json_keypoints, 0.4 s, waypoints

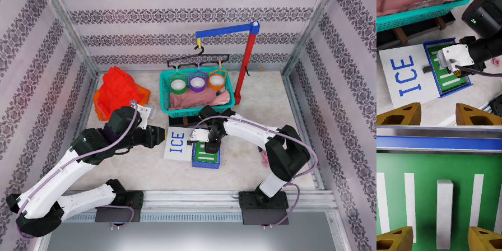R 230 -84 75, 4 18 -98, 100 -8 2, 41. L 176 107 305, 49 -58 -65, -40 -81 42, 26. Camera -164 -4 945, 50 2 -87, 0 -100 -2
{"right": {"points": [225.6, -105.2, 192.7, 199.4, -81.7, 74.0, 260.7, -86.5, 75.4]}, "left": {"points": [116.9, 176.0, 383.3, 166.5, 88.0, 314.6, 184.8, 125.4, 295.3]}}

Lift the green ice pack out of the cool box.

{"right": {"points": [228.2, -98.0, 173.6, 201.2, -74.7, 54.9, 262.6, -80.2, 55.9]}, "left": {"points": [116.9, 176.0, 383.3, 166.5, 88.1, 314.6, 184.8, 125.2, 295.4]}}
